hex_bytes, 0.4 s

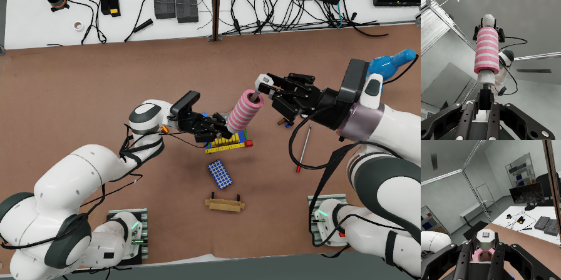R 129 494 200, -86 21 47, 51 43 74, 36. L 56 695 120, 84 -44 -33, -53 -47 -71, 23. Camera 1203, 0 99 14, 100 0 0

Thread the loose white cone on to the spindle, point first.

7BE7FE8097CD803819FFE800800800800800800FFF
